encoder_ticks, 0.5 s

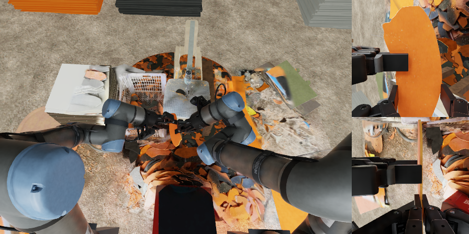R joints -53 -115 -119 -12 125 37, 458 -12 87, -8 66 -74, 10 -74 -67, 3. L joints -95 -115 -124 -18 43 160, 497 16 73, 10 -74 -66, -9 66 -75, 57. Camera 113 -15 897, 46 1 -89, 3 -100 0
1446,743,696,1916,3473,2467,3,969,741,641,1846,2539,3872,57

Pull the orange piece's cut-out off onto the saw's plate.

1455,750,703,1908,3469,2478,0,969,741,641,1846,2539,3872,46
